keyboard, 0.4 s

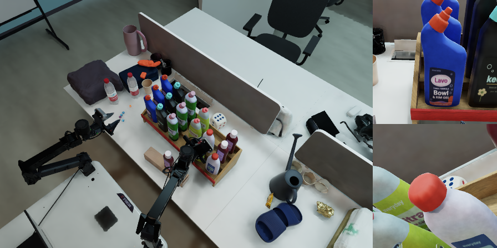R 81 1057 562, 48 31 82, 59 57 -56, 26. L -380 1077 710, 69 17 70, 71 0 -70, 57. Camera 1364, 0 85 53, 100 -1 0

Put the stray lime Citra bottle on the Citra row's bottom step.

R> a23 r15 w22 e3 x26
